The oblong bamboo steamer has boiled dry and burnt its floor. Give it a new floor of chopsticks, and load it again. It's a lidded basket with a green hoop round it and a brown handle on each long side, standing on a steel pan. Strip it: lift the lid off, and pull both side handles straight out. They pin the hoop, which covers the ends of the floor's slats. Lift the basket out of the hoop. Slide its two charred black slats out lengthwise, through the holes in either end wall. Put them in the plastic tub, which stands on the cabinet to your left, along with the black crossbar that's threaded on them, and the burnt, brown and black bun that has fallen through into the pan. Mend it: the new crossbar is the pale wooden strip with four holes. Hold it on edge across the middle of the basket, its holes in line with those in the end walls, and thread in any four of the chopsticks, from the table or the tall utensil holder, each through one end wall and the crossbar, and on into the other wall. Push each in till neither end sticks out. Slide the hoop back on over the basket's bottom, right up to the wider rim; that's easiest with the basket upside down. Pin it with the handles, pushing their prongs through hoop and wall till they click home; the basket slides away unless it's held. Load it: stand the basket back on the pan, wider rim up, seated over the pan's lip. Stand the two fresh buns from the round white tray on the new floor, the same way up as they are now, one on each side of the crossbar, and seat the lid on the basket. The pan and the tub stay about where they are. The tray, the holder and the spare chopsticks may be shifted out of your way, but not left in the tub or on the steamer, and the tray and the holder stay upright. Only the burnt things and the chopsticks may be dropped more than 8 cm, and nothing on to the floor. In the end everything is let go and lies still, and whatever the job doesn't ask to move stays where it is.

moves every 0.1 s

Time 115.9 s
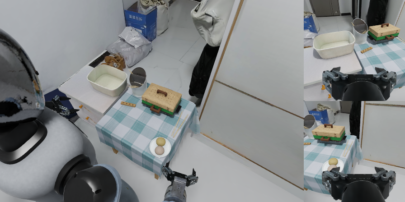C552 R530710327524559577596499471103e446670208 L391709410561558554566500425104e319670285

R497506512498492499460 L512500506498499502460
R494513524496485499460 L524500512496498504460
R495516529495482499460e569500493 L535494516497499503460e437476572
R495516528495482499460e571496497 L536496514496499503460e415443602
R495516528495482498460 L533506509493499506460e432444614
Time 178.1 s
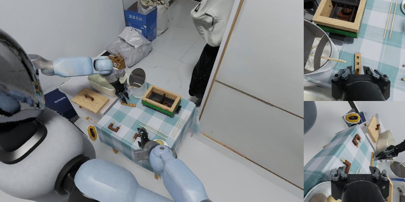C552 R476727373462562569494424565074e544639251 L456741442534594491475500403034e352647413

L503514498e507499502
L502512499e506497503
L500507502
L501504501
L501505500
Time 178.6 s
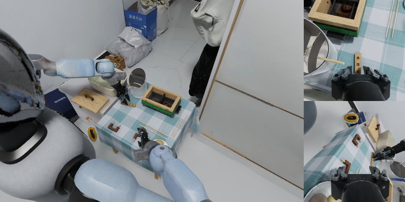C552 R476727373462562569494424565074e544639251 L457746442533594491475500403034e354647413

L500507499
L499509499e503496502
L499509499e504495503
L498504501
L500501501
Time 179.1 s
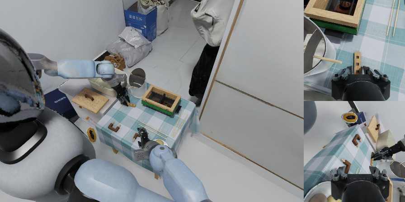C552 R476727373462562569494424565074e544639251 L457749441533594491475499403034e355646414

hold
hold
hold
R500500500500500500465 L500500501500500500466
R500500500500500500465 L500500500500500500466
R500500500500500500475 L500500500500500500478
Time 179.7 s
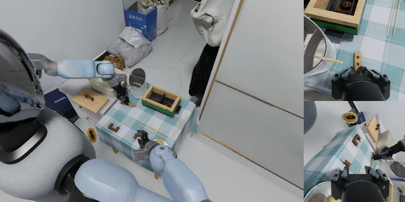C552 R476727373462562569494424565044e544638250 L457749441533594491475499403019e355646414

R500500500500500500493 L500500500500500500483
L500500500500500500482
L500499500500500500483
hold
R500498498500504507500 L497492490500505500490
R499496496501507514500 L494485480500509500490
R501498494501509516500 L494484472500514500490
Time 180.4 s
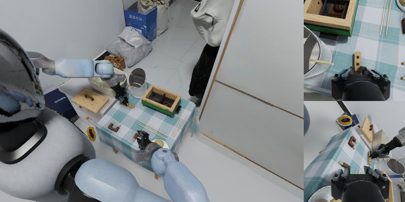C552 R476725372459556572509424564040e543638248 L455746436532594488466499406019e354643414

R500499493501509516500 L495487468500517500490
R499501492501508516500 L499488467500518500490
R499501492501509517500 L504487468500517500490
R500501492501509516500 L509486469500517500490
R499502491501508516500 L512486468500517499490
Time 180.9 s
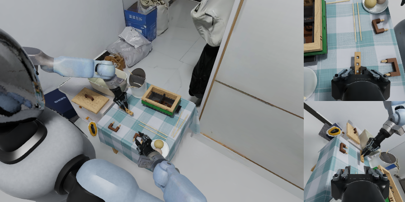C552 R476723370457541580539429558040e542638246 L456740422527594479441499419019e354639415

R500502492501508517500 L513485469500516499490
R499503492500509517500 L512486469500516500490
R498502492501509516500 L513486470500517500490
R496501492501508516500 L513486470500516500490
R497502492501508517500 L512486470500516500490
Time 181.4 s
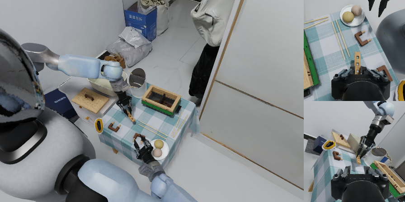C552 R477722366461524589571446545040e541642245 L463733406520594471419499442019e363635418

R497502493501508517500e494515496 L512486470500517500490
R497503492501508517500e493516496 L512486471500516500490
R499501494501509517500 L512486471501516500490
R498502494501508516500 L511487472501516500490
R496501494501507513500 L510488475500514500490
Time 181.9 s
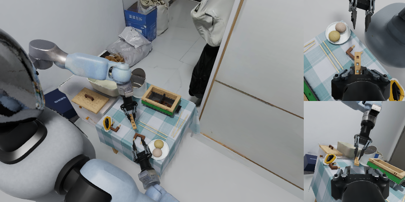C552 R477721364471511595590469531040e538649244 L469726391511594467406499467019e374632419

R497502495500505510500 L507491482500510500490
R497501496501503509500 L506493486500508500490
R498501497501503507500 L504494487500507500490
R497502497500503506500 L504495489500506500490
R497501498500502505500 L503496491500505500490
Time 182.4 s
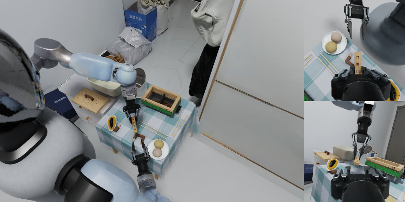C552 R477721362476506597595481525040e537652244 L472723385506594466402499480019e380630419

R497501498500502504500e495506495 L503497493500504500490
R498501498500502504500e495506494 L502497495e506489500
R497500499500501504500 L502497495500503500490e507487500
R498500500 L501498498
R498499498501504508500
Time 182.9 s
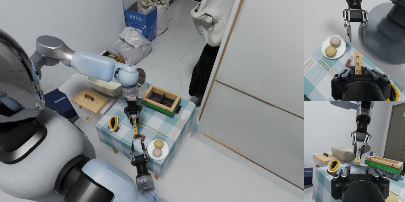C552 R477721361479504598597488521040e535654243 L473722382505594466401499485019e384627419

R498499495502508515500
R495501496501505510500
R496503498 Le500494500
Le500494500
hold
